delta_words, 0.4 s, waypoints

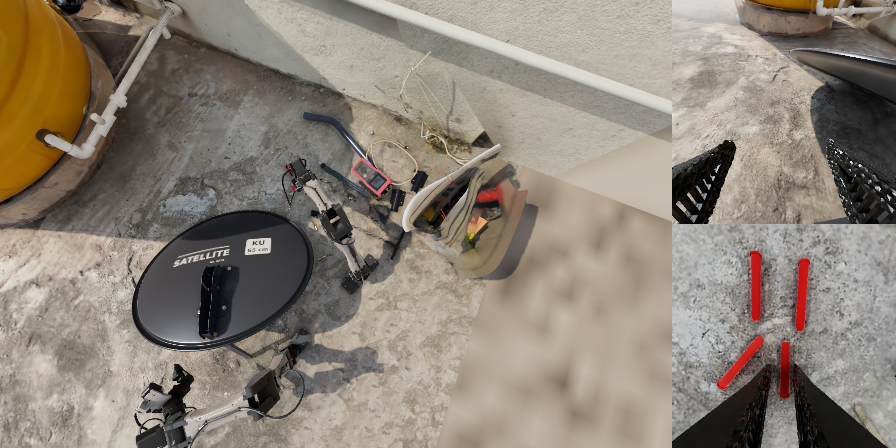R -168 1285 438, -21 92 32, 84 0 54, 25. L -583 1004 -364, -59 55 59, 69 -4 72, 94. Camera 1301, 0 99 17, 100 0 0

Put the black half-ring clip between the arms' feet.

R right 27 up 57 near 31 tipnear 2 ccw 1 tipright 2 open 1 L tipaway 0
